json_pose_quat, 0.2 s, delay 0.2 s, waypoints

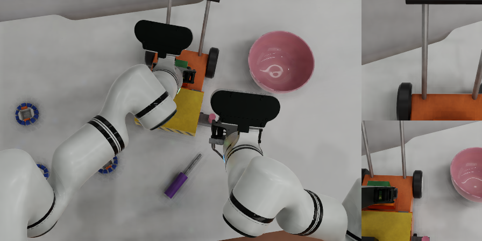R 335 -123 178, 49 -12 -87, -25 -97 -1, 46. L 491 -34 107, 46 -18 -87, -36 -93 0, 42. Camera 152 9 975, 25 -4 -97, -15 -99 0
{"right": {"position": [0.335, -0.123, 0.178], "rotation": [0.029, 0.958, -0.122, 0.258], "gripper": 0.046}, "left": {"position": [0.491, -0.034, 0.107], "rotation": [0.049, 0.950, -0.176, 0.253], "gripper": 0.042}}

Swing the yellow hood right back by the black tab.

{"right": {"rotation": [0.030, 0.958, -0.121, 0.258], "gripper": 0.045}, "left": {"position": [0.491, -0.031, 0.146], "rotation": [0.047, 0.949, -0.177, 0.256], "gripper": 0.001}}
